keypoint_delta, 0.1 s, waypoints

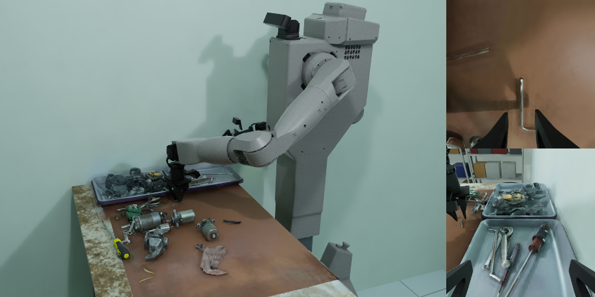R 1 706 1998, -91 21 -36, -36 0 93, 89. L -189 843 1702, -1 100 0, 66 1 -75, 24. Camera 868, 0 34 94, 100 0 0

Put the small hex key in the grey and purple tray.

R501500500499500499499500499 L500508500497500503503500497
